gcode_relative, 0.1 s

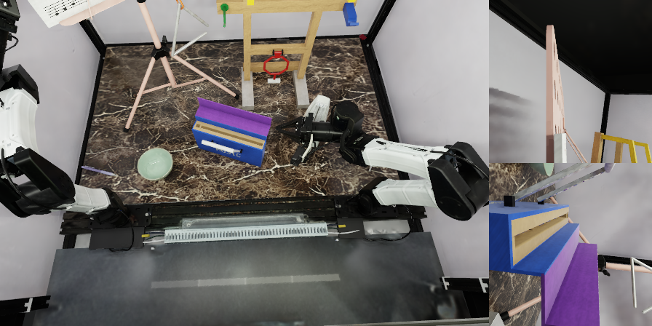R 205 -119 181, 21 97 -14, 1 14 99, 0. L 322 408 585, 54 -54 65, -80 -56 20, 30. Camera -189 -3 878, 38 -1 -92, -4 -100 -1

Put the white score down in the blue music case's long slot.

T2 G91 G1 X2.9 Y-2.7 Z3.1 A0.0 B0.0 C0.0 S30.4
